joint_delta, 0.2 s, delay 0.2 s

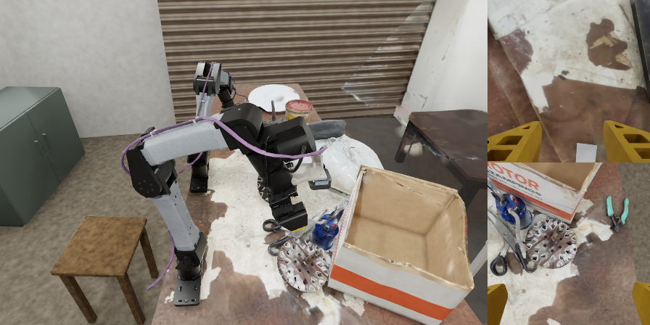R joints -14 76 98 -83 -6 -11, 275 -282 322, 49 -2 -87, -2 -100 1, 93. L joints 75 124 94 -62 26 101, 175 601 54, 41 -14 -90, -42 -91 -5, 44. Camera 130 -753 798, 4 81 -59, 100 -5 0

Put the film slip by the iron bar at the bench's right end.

L564562570399498624500
